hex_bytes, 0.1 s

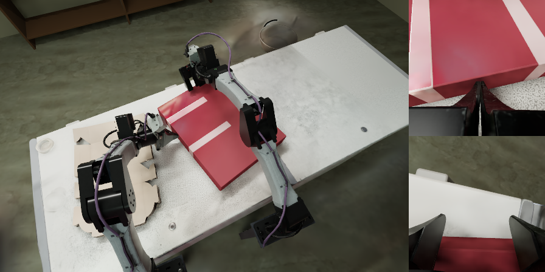R -47 741 673, -50 61 62, 78 1 62, 87. L -113 747 392, 89 22 39, 40 0 -91, 0. Camera 793, 0 89 46, 100 0 0

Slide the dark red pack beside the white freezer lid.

78D89D7CE7D17A083E0008138038957DB80F811FFF
